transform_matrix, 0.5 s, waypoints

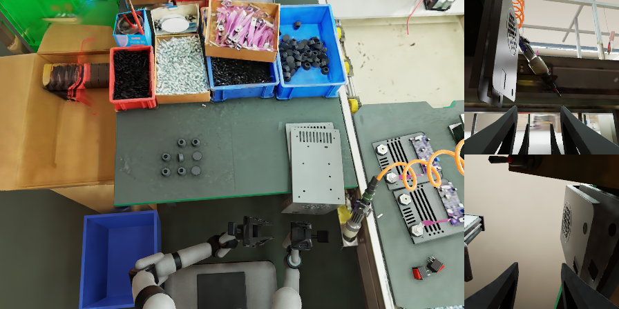R 318 -290 -215, 0 -1 100, 100 -9 0, 39. L 330 -163 -197, -7 -71 70, -100 9 0, 40. Base. Camera 228 24 907, 32 -6 -94, -5 -100 5
right matrix: -0.094 0.996 0.003 0.318 -0.996 -0.094 -0.006 -0.290 -0.006 -0.004 1.000 -0.215; gripper: 0.039
left matrix: 0.064 -0.996 -0.067 0.330 0.698 0.092 -0.710 -0.163 0.713 -0.001 0.701 -0.197; gripper: 0.040
base: 0.000 0.000 0.000

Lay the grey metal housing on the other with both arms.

right matrix: -0.086 0.996 0.001 0.317 -0.996 -0.086 -0.008 -0.288 -0.008 -0.002 1.000 -0.215; gripper: 0.040
left matrix: 0.065 -0.995 -0.069 0.328 0.698 0.095 -0.710 -0.162 0.714 -0.002 0.701 -0.199; gripper: 0.041
base: 0.000 0.000 -0.001
